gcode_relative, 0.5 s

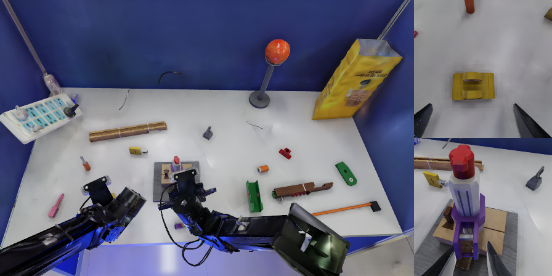R 342 1 64, 84 25 -49, 29 -96 0, 31. L 280 209 50, 54 29 -79, 48 -88 0, 86. Camera -2 9 853, 54 -10 -84, -6 -99 8

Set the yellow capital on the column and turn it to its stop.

T1 G91 G1 X-2.4 Y-0.6 Z0.3 A4.4 B-16.2 C-1.3 S31.5
T2 G91 G1 X0.1 Y0.3 Z-0.1 A0.0 B0.0 C0.0 S86.9
